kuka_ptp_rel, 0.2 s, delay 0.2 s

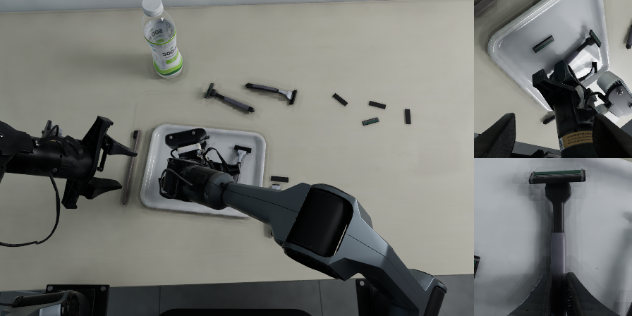R joints 62 130 -90 -24 53 68, 280 55 18, 36 -9 -93, 11 -98 14, 12. L joints 7 79 -46 -42 64 -27, 242 196 171, 15 -58 -80, 75 -46 48, 62. Camera -6 -13 863, 36 0 -93, -2 -100 -1

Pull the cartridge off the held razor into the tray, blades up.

R: PTP_REL {A1 0.49, A2 -3.10, A3 1.06, A4 -0.24, A5 1.16, A6 -1.66}
R: GRIP(0.0)
L: GRIP(63.7)
